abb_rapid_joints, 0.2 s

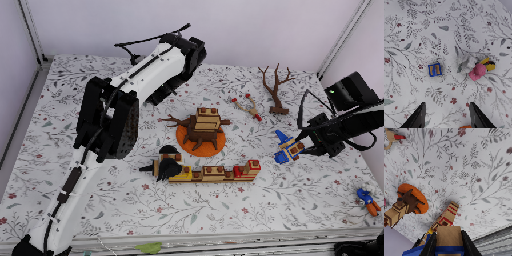R joints 36 81 67 -55 -6 93, 255 -210 164, 25 29 -92, -81 -46 -36, 31. L joints -35 143 139 -79 -32 -82, 470 186 123, 40 37 -84, 75 -66 7, 53. Camera -122 206 699, 62 -18 -77, -10 -98 15
T_ROB_R: MoveAbsJ [35.7,81.3,67.2,-54.9,-6.3,93.0], vmax, fine, tool0;
T_ROB_R: g_MoveTo 31.1;
T_ROB_L: MoveAbsJ [-34.5,143.4,139.3,-79.1,-32.5,-82.3], vmax, fine, tool0;
T_ROB_L: g_MoveTo 53.5;

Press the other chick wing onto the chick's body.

T_ROB_R: g_MoveTo 18.2;
T_ROB_L: MoveAbsJ [-32.3,152.9,149.4,-87.3,-30.7,-90.4], vmax, fine, tool0;
T_ROB_L: g_MoveTo 53.4;
